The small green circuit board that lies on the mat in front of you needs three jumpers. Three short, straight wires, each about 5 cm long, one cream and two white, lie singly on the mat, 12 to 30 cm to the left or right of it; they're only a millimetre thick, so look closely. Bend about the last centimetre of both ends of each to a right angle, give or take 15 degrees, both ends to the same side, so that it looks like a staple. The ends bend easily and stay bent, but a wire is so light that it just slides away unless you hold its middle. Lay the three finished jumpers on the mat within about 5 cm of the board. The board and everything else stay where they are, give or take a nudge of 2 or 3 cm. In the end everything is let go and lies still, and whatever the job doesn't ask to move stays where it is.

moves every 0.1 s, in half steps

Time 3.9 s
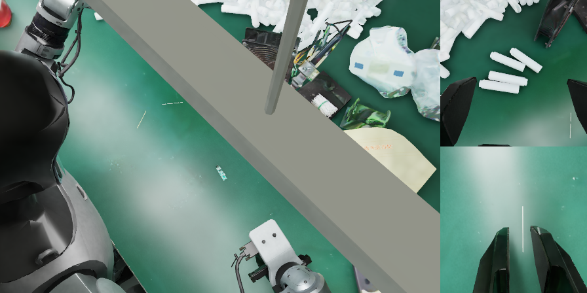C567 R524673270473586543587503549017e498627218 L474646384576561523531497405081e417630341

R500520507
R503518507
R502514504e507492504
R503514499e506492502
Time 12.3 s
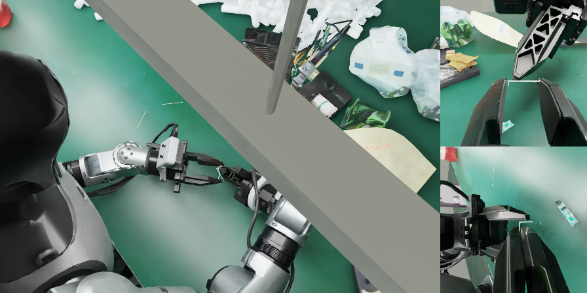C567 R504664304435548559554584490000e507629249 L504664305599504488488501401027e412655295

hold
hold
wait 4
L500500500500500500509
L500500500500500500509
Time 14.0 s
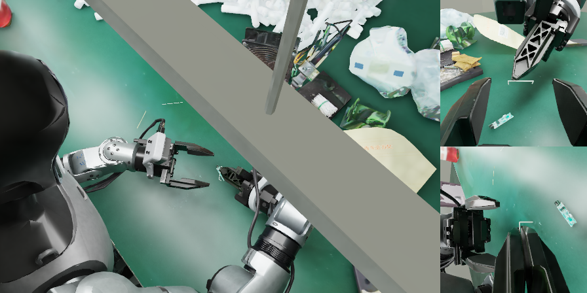C567 R504665304435548559553584490000e506629249 L498660306599505488488501401055e406653294

R500532493501492467500 L445488528
R494536491501488455500 L435492536
R494534491501488452500 L441486538
R493532493502486451500 L447484537
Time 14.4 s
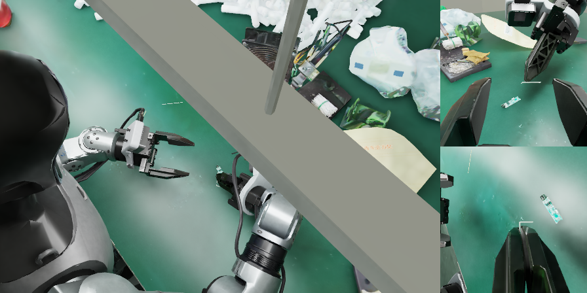C567 R503670303444562555573569496000e505632246 L488659311599505487487501401055e399650295

R494530491501488452500 L453488534
R496520495499492468500 L469490525
R494522494499492468500 L474494521
R496526495499490466500e496506485 L472496520
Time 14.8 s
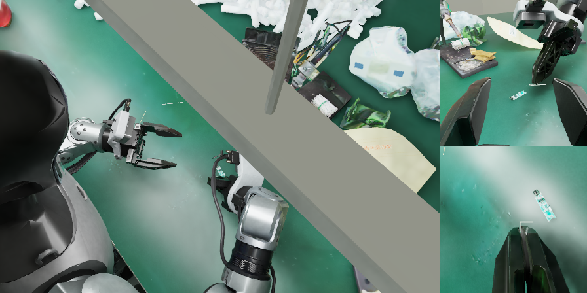C567 R502673302456573552586551501000e503634244 L483657315599504487487501401055e395648296

R494522494500492471500e497502486 L476498518
R493518496502492472500 L481498514
R489518498502490472500 L485500512
R492518497502492472500 L485500512
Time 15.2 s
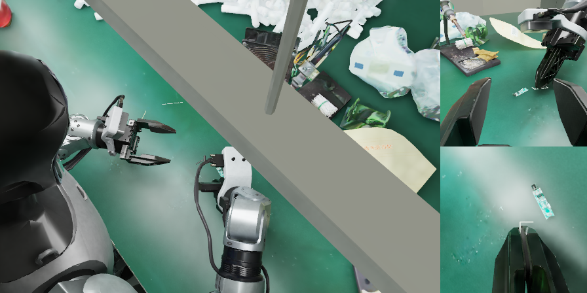C567 R501675302465579550593537506000e502635242 L480657316599504487487501401055e393647296

R497518498501492469500 L489500509
R498518496501492467500 L493502507
R498516496499492468500 L494502506
R499516494499490466500 L494502506
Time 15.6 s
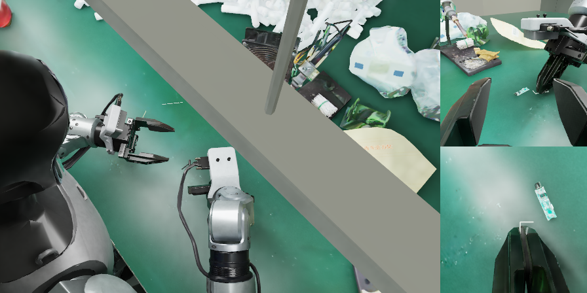C567 R500676302479585549598518512000e501637241 L480657317599503488488501401055e393646296

R501516496501490460500 L495502504
R499512497500492471514
R501506498500498486514
R504504498499502494510
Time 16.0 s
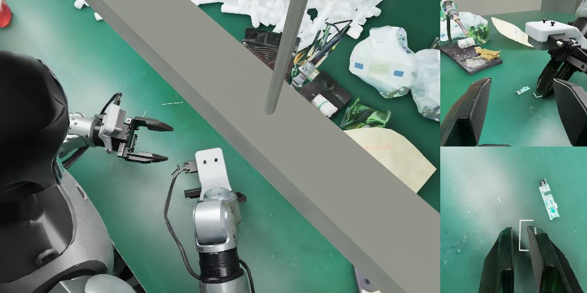C567 R499677302488587548598504517013e500637242 L479657318599504488488501401055e393646296

hold
hold
hold
hold
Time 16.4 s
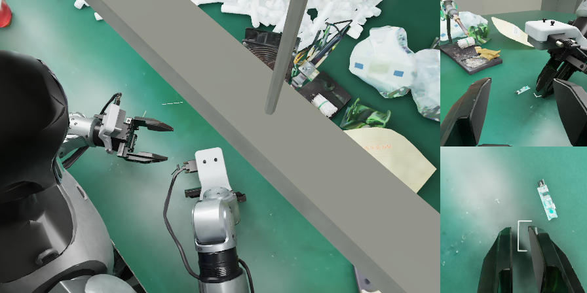C567 R500677302489587548599503517013e500638242 L479657318599504488488501401055e393646296

hold
hold
hold
hold
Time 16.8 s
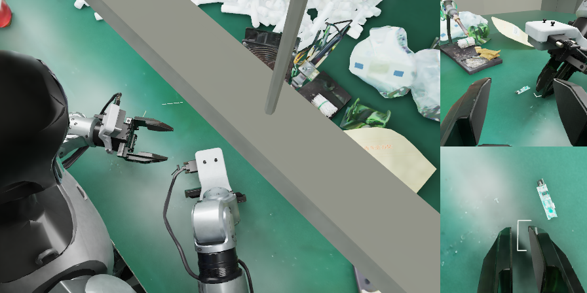C567 R500677302490587548599503516013e500638242 L479657318599504488488501401055e393646296

R498486499 L496512528501498513477
R500472500 L490524555499494526477
R498472499 L490522551499494523487
R499462494517502504540 L490522555499492526500
